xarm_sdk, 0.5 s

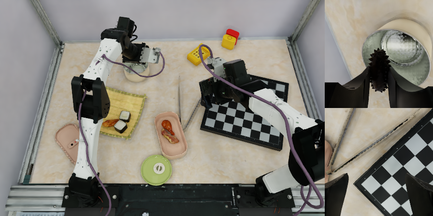R 344 -145 126, 54 39 -75, 47 -88 -11, 86. L 564 163 99, 33 -37 -87, -88 21 -42, 26. Camera -160 15 960, 48 3 -88, 1 -100 -4
right.set_servo_cartesian([343.7, -144.6, 125.7, -171.5, -40.8, 22.6])
right.set_gripper_position(850)
left.set_servo_cartesian([563.7, 163.4, 99.4, -154.1, -14.8, -110.5])
left.set_gripper_position(251)

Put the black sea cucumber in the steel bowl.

right.set_servo_cartesian([343.8, -144.5, 125.9, -171.5, -40.9, 22.7])
left.set_servo_cartesian([572.3, 160.9, 36.6, -157.8, -15.6, -109.6])
left.set_gripper_position(0)
